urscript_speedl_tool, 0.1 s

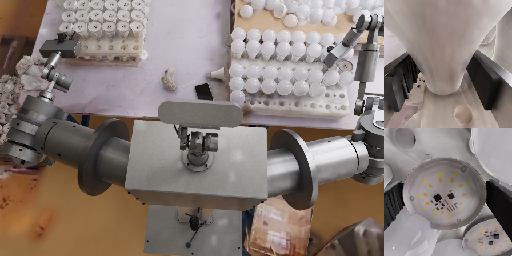R 644 1232 776, 0 100 0, 75 0 66, 73. L -594 1227 949, 9 34 94, 99 -10 -7, 41. Camera 1370, 0 94 35, 100 0 0

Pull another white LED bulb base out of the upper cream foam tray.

speedl(in_tool([0.002, 0.000, -0.014, 0.00, 0.00, 0.00]), a=5) # right
rq_move(64) # right
speedl(in_tool([0.015, 0.002, -0.003, 0.00, 0.00, 0.00]), a=5) # left
rq_move(255) # left
